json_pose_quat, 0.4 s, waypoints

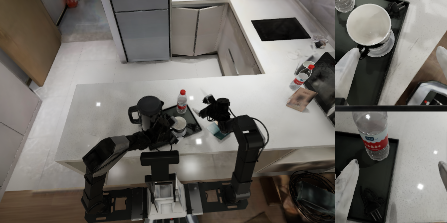R 463 -235 171, 78 44 -45, 49 -87 -1, 95. L 303 -66 179, 45 -60 -66, -80 -60 -1, 100. Camera -107 -22 1022, 54 -1 -84, -6 -100 -2
{"right": {"position": [0.463, -0.235, 0.171], "rotation": [0.135, -0.824, -0.211, -0.508], "gripper": 0.095}, "left": {"position": [0.303, -0.066, 0.179], "rotation": [0.183, 0.812, -0.411, 0.372], "gripper": 0.100}}

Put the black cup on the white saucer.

{"done": true}
